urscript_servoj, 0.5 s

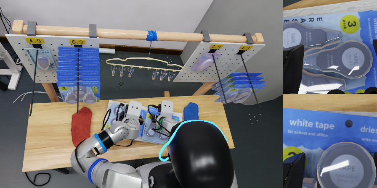R joints -26 -5 17 -3 63 55 -62, 284 -73 57, 53 -7 -84, -12 -99 0, 59. L joints -36 42 -43 -22 -88 38 63, 274 66 103, 63 -14 -77, -22 -98 0, 63. Camera -5 194 939, 41 -19 -89, -4 -98 19
servoj([-0.4614, -0.0959, 0.2931, -0.0580, 1.1057, 0.9546, -1.0745]) # right
rq_move(65) # right
servoj([-0.6352, 0.7354, -0.7592, -0.3771, -1.5365, 0.6670, 1.0927]) # left
rq_move(53) # left

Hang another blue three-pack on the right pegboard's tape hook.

servoj([-0.4529, -0.0988, 0.3015, -0.0537, 1.0986, 0.9462, -1.0748]) # right
rq_move(166) # right
rq_move(52) # left
